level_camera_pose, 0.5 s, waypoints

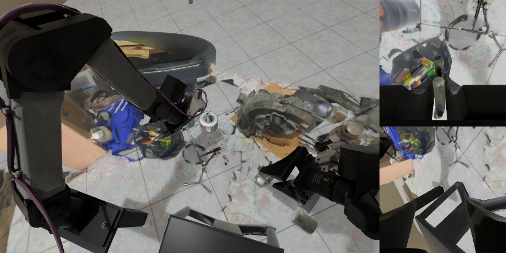R 161 525 110, -52 67 54, 53 74 -41, 76. L -128 577 325, 25 92 29, 48 15 -87, 13. Camera 821, -13 86 49, 99 15 0
R540631277448567554553574459076 L468644331525592529548515413013

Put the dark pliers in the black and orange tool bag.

R542634275452571552557570458076 L459641340520581556516553417000
